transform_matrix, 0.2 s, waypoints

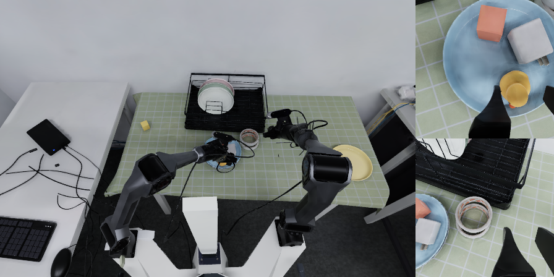R 396 -316 153, 64 14 -75, 21 -98 0, 35. L 321 -86 66, 34 -16 -93, -42 -91 0, 56. Camera -177 -19 978, 55 -1 -83, -6 -100 -3
right matrix: 0.738 0.210 0.642 0.396 0.155 -0.978 0.141 -0.316 0.657 -0.005 -0.754 0.153; gripper: 0.035
left matrix: 0.843 -0.416 0.341 0.321 -0.385 -0.909 -0.157 -0.086 0.376 0.001 -0.927 0.066; gripper: 0.056

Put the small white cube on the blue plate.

right matrix: 0.738 0.210 0.642 0.396 0.155 -0.978 0.141 -0.317 0.657 -0.005 -0.754 0.153; gripper: 0.036
left matrix: 0.850 -0.418 0.321 0.314 -0.389 -0.909 -0.151 -0.060 0.355 0.003 -0.935 0.095; gripper: 0.057
